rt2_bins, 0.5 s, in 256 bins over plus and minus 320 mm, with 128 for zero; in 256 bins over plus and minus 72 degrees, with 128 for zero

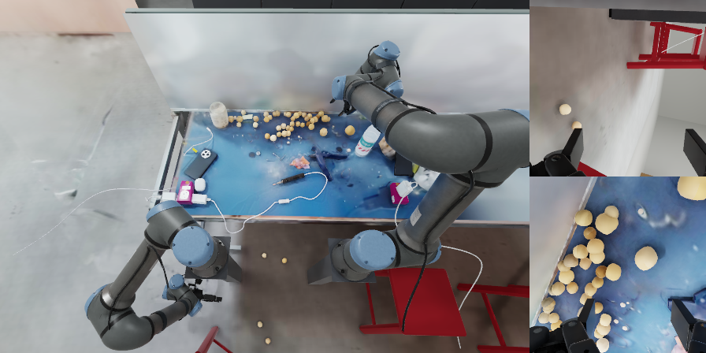R 623 -256 185, 11 29 -95, -84 -48 -24, 67. L -154 317 -556, -11 -94 -32, 5 -32 95, 87. Camera -142 42 952, 47 2 -88, 2 -100 -1

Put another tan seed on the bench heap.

0 128 128 128 128 128 128 63 110 117 88 168 149 179 0
